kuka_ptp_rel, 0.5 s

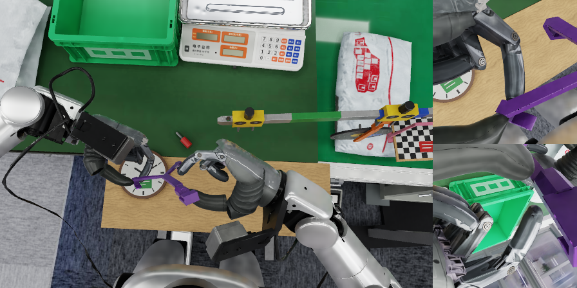R joints -21 -9 41 -120 20 23 1, 254 26 392, -21 90 -37, 85 36 38, 24, tips 66 139 104, 67 144 131, 26 100 80, 22 99 84, 8 124 87. L joints -54 37 -62 -90 44 -59 13, 255 126 285, -85 -37 -38, -51 78 37, 8, tips 36 -139 98, 22 -131 143, -11 -109 87, -17 -112 85, -26 -133 88. Camera 209 -22 908, 20 2 -98, 9 -100 0

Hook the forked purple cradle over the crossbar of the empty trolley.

R: PTP_REL {A1 -0.07, A2 2.03, A3 2.04, A4 2.19, A5 2.41, A6 -1.18, A7 -0.26}
R: GRIP(22.6)
L: GRIP(0.0)
